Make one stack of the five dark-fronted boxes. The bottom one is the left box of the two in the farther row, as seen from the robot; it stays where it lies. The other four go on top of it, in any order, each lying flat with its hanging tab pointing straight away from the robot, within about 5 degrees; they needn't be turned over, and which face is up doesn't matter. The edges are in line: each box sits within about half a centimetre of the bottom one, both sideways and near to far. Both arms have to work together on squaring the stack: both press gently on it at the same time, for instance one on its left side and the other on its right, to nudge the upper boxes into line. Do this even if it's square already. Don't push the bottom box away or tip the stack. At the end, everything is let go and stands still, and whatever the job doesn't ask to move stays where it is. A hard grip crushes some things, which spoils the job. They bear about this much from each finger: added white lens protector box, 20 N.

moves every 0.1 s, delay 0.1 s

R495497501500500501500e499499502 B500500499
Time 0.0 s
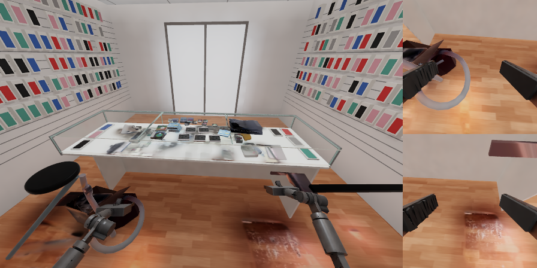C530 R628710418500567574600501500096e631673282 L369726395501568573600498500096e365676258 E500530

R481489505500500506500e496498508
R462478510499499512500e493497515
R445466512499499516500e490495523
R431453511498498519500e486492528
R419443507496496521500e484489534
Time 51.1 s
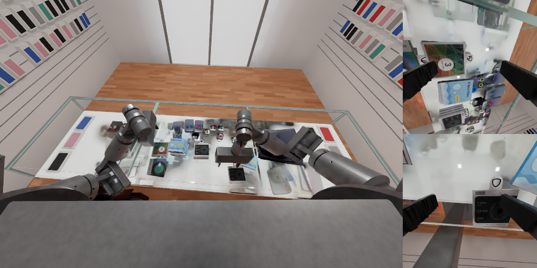C556 R538681319497600501600503498096e609644321 L433667360500597526500474597096e392651304 E500556

R529505479e522505496
R517502488499499499500e514503497
R506500496e504501499
hold
hold
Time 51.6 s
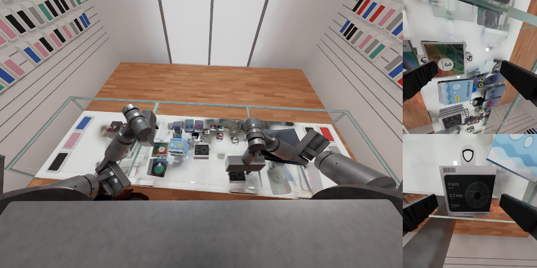C556 R549683311500600500600500501096e618646319 L433667360500597526500474597096e392651304 E500556

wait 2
R500506500
R499512500
R500508500
R500506500
R500507500e501508489
R500506499e501508488
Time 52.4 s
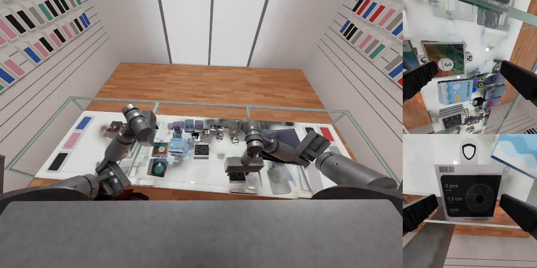C556 R549687311500600500600500501096e619647318 L433667360500597526500474597096e392651304 E500556

R500505498
R500503500
R500502500
R500501500501500500495
R500500500501500500495e500503495
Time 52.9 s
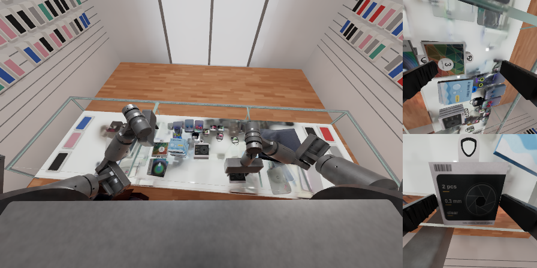C556 R549689311500600500600500501095e619649315 L433667360500597526500474597096e392651304 E500556

R500500500500501500495e500503496
R500500499500500500495
R500499500500500500495
hold
hold
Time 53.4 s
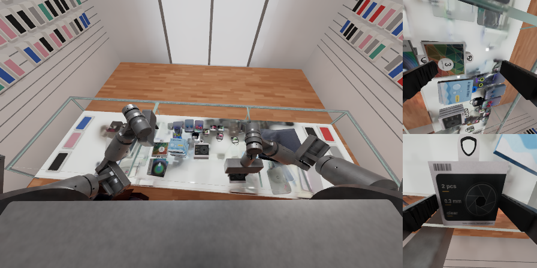C556 R549689311500600500600500501089e619650314 L433667360500597526500474597096e392651304 E500556

hold
R500497500500500500508
R500494500
R500490500
R500487500
R499490500
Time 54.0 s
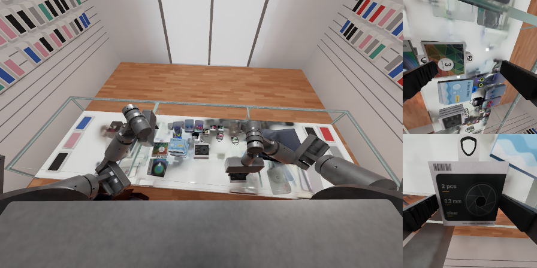C556 R549686311500600500600500500089e618649315 L433667360500597526500474597096e392651304 E500556

R499490500
R500487500
R499490501
R499490501
R500486500
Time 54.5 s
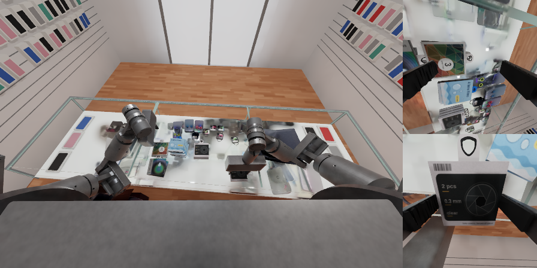C556 R549681311500600500600500500089e615648317 L433667360500597526500474597096e392651304 E500556

R499489500
R499496500
hold
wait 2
R497499502e499499501
R488499507499500501500e493496503
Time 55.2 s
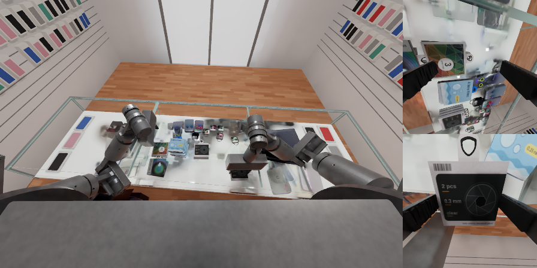C556 R549677311500600500600500500089e613646318 L433667360500597526500474597096e392651304 E500556

R476499513e485493506
R467500519498500501500e478489509
R461499524e473486510
R457499527498500501500e468483511
R454500529e466480511
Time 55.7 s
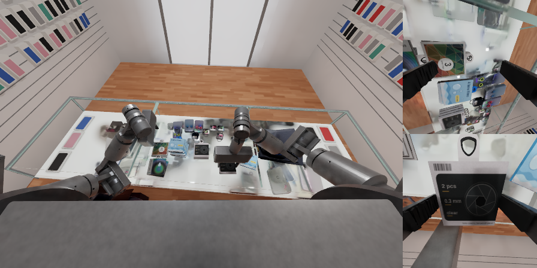C556 R532678321498600497600502500089e602641322 L433667360500597526500474597096e392651304 E500556

R454500531e464477510
R457499530e464476508
R461499529501500499500e467476507
R466500528502501499500e469476505
R473500525502500499500e474479503
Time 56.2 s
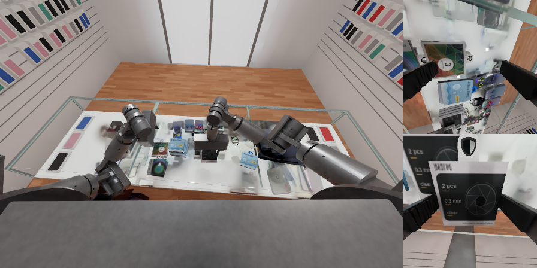C556 R509678337498600497600502499089e584630326 L433667360500597526500474597096e392651304 E500556

R480500520502500498500e478482502
R485499515e484486501
R492499509e491492500
R497499503e497497500
hold
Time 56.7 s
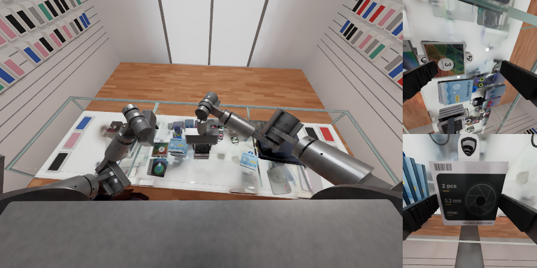C556 R500678346500600499600500498089e575622327 L433667360500597526500474597096e392651304 E500556

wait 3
R500501499
R499503498501499500500
R499505499
R500505499e495511487
R500503499e495511486
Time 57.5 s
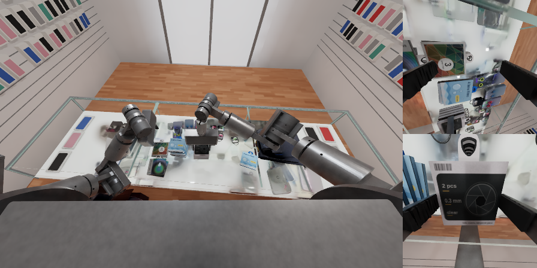C556 R500680346500600501600500499089e575623326 L433667360500597526500474597096e392651304 E500556

R499502497
R500501500500500500514
R500500500500500500508
hold
hold
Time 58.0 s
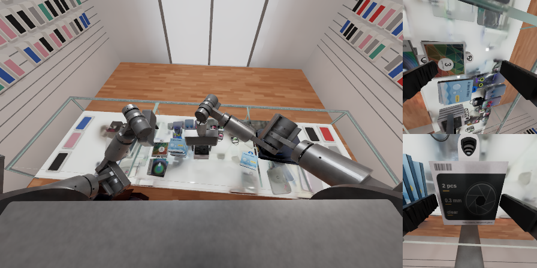C556 R500681346500600501600500499096e574625323 L433667360500597526500474597096e392651304 E500556

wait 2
R500496500
R500491500
R500488500500500500495
R500486500500500500495e494499496
R499489501500501500495e494501494
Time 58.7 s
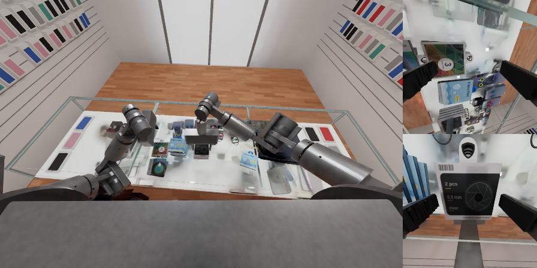C556 R500677346500600501600500500093e573624324 L433667360500597526500474597096e392651304 E500556

R498496499500500501495
hold
hold
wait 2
R508500501e506503502
R526500502499501500500e522512505
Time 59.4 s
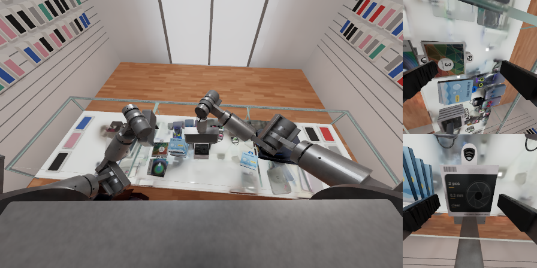C556 R500675346500600501600500500089e574626323 L433667360500597526500474597096e392651304 E500556

R546501502e539520507
R557502501e548524506
R555502500e546521503
R537502500e531513501
R515501500e512505500
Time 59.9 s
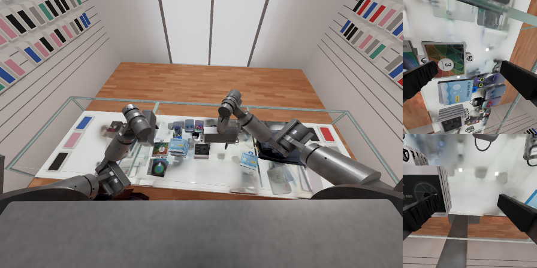C556 R524675346500600500600500499089e592635325 L434667360500597526500474597096e392651304 E500556

R503500500
hold
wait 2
L506502500e504499500
L523505499497500499500e516495501
L542509496493500499500e530490503
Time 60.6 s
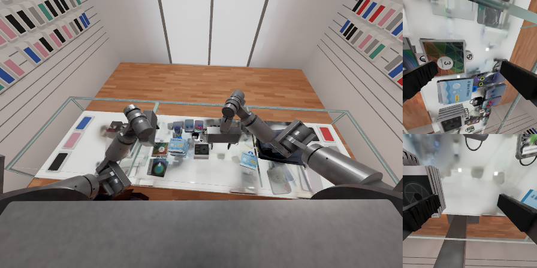C556 R527675346500600500600500499089e595636325 L436668360500597525500475597096e395651304 E500556

L558510492491500499500e541486503
L566509487490501499500e547482501
L568508482490501500500e548479499
L565506478491501501500e545478497
L555503478493501501500e539479496
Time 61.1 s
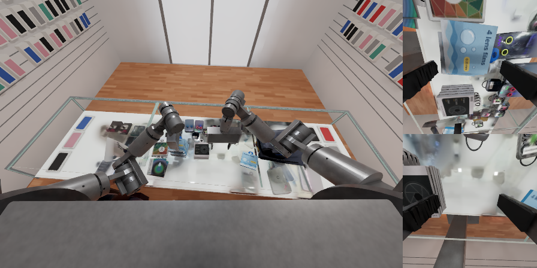C556 R527675346500600500600500499089e595636325 L469674353501600507500493600096e416642305 E500556

L541501481495501501500e529483495
L524500488497501500500e517489497
L508500496e506496499
hold
hold
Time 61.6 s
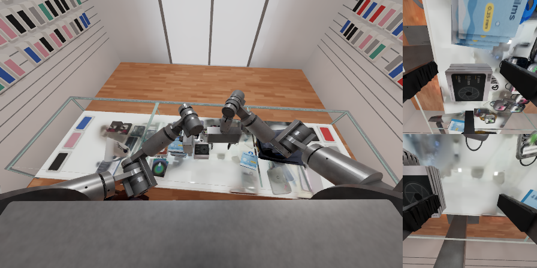C556 R527675346500600500600500499089e595636325 L484675346500600500502500600096e428636303 E500556

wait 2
R499502500 L500503500500500501495
R499504500 L500506500500500501495
R499505500 L501506501500500500493
R499505500 L501507501499500500495
R500508500 L500509500499500500493
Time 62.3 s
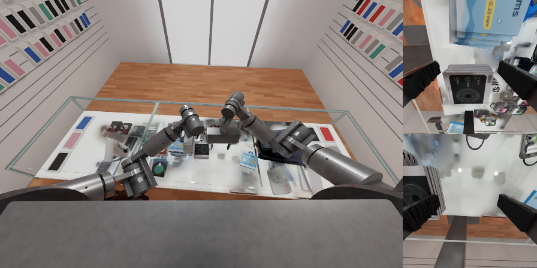C556 R526677346500600500600500499089e595637324 L485677347500600500502500600088e428636303 E500556

R500510500e497506492 L499510500500500500495
R500507500e496505492 L499507499500500500493
R499506499 L500507499500500500495
R500507499 L500508500500500500493
R500508499 L500508500500500501495
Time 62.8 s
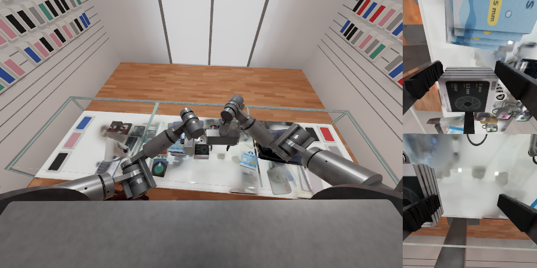C556 R526682346499600500600501499089e595639322 L485682347500600500501500600077e427638302 E500556

R500507500 L500507500500500501493
R500506500 L500506500500500500495
R500506500 L500506500500500500493
R500505500 L499505500500500500495
R500503500 L499503500500500500493
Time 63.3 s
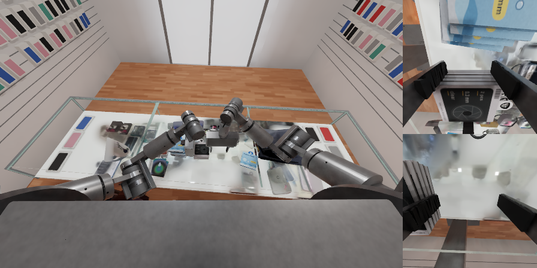C556 R526685346499600500600501499089e595640320 L485685347500600500501500600066e426638302 E500556

R500503500 L500503500500500500495
R500503500 L500504500
R500503500e497503495 L499504499
R500503500e497503495 L500503499
R500503499 L500503500
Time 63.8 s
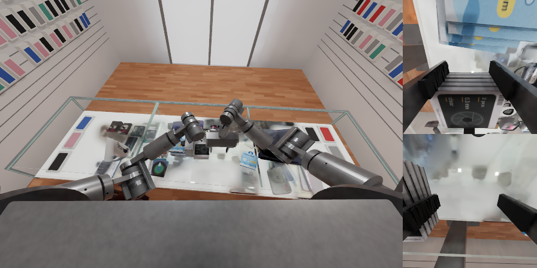C556 R526687346500600500600500499089e595641319 L485687347500600500501500600061e426639301 E500556

R500503500 L500503500
R500502500 L500502500
R500501499 L499502500
R499501500 L500501500
R498500500 L502500500
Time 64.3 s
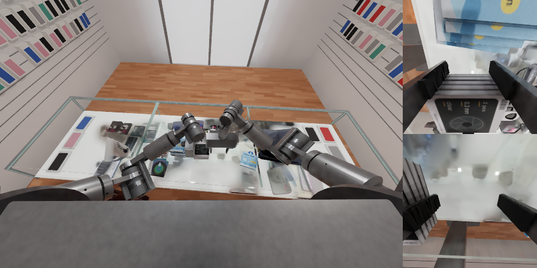C556 R526689346500600500600500499089e595642318 L485689347500600500501500600061e425639301 E500556

R498499500 L502500500
R498500500 L502499500
R497500500 L502499500
R498499500 L502500500
R498499500 L502500500
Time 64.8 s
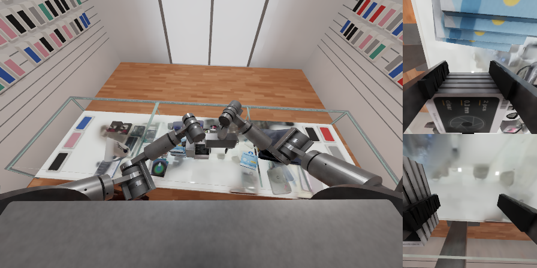C556 R525689346500600500600500499089e594642318 L486689347500600500501500600061e426639301 E500556

R498500500 L502499500
R498500500 L502499500
R498499500 L502500500
hold
hold
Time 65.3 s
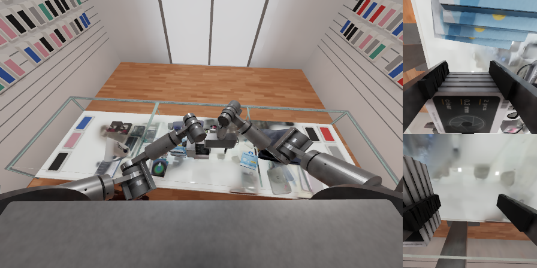C556 R524689346500600500600500499087e594642318 L486689347499600500501500600061e427639301 E500556

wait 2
R504499500 L497499500
R508498500 L493498500
R505493500 L494493500
R501488500 L498488500
R500486501 L499486500
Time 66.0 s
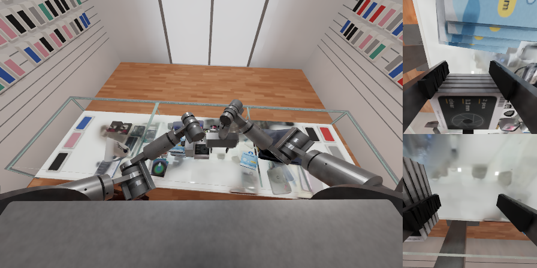C556 R526687346500600500600500499087e595641319 L485687347500600500501500600061e426639301 E500556

R501486501 L499486500
R501486500 L500487500
R500486500 L500486500
R500486501 L500486500
R500489501 L500489500
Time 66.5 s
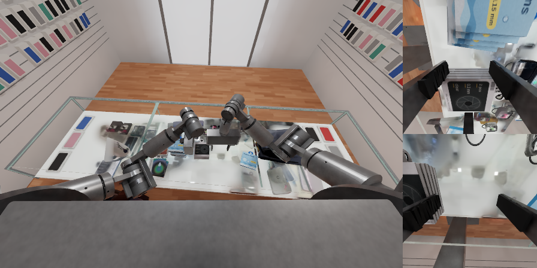C556 R527679346500600500600500499087e594639321 L484679347499600500501500600061e427637303 E500556

R502489499501500499509 L498489499500500500535
R504487497500500499509e496499498 L496488498500500500535
R504487498e496500498 L496487498500500500510
R503488497 L496487497
R503487497 L496487497
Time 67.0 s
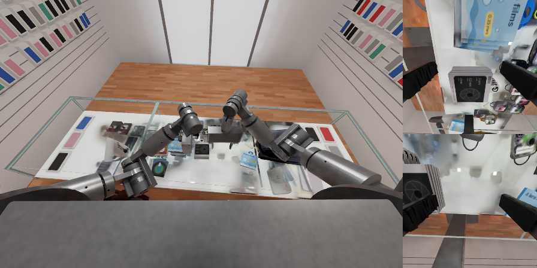C556 R528673345501600500600499499095e592638322 L482673346499600500501500600096e428636303 E500556

R504487497 L497487497
R504487498 L497487497
R503487498 L496488498
R502493499 L498494499
hold
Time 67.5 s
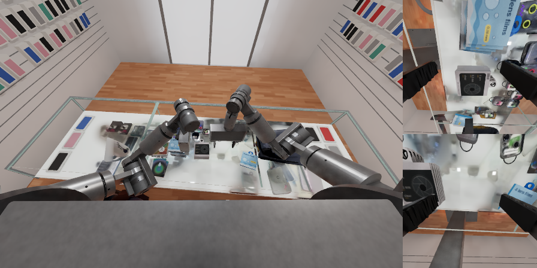C556 R530667343501600500600499499095e592636323 L480667344499600500501500600096e429635304 E500556

hold
hold
hold
hold
hold
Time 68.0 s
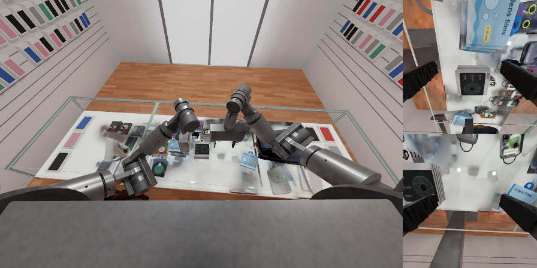C556 R530666343501600500600499499095e592636323 L480666344499600500501500600096e429635304 E500556

hold
hold
hold
hold
hold
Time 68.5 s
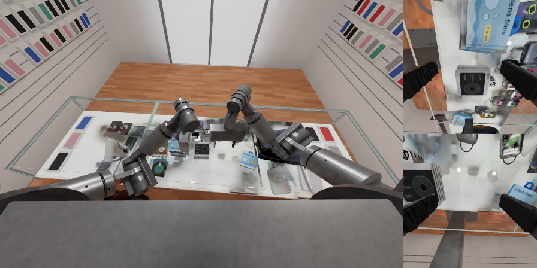C556 R530666343501600500600499499095e592636323 L480666344499600500501500600096e429635304 E500556

hold
hold
hold
hold
hold
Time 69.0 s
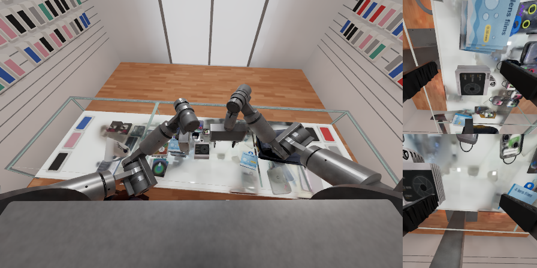C556 R530666343501600500600499499095e592636323 L480666344499600500501500600096e429635304 E500556

done
